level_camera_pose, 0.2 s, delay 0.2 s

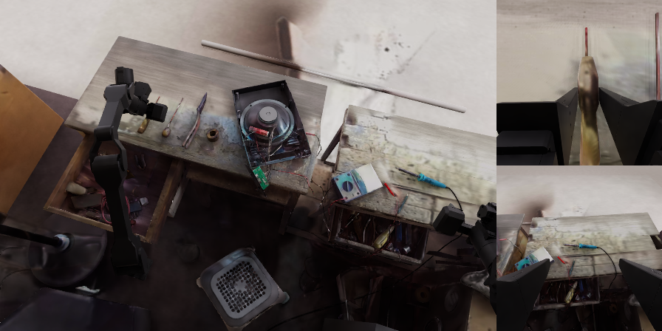R 535 762 211, 24 62 75, 95 1 -32, 86. L -371 1034 677, 13 93 36, 96 -2 -29, 21. Camera 1062, 0 91 41, 100 0 0
R634690303524562575595501468086 L407758419513593536596498471021

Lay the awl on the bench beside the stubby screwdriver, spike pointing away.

L407759419513593536596498471041
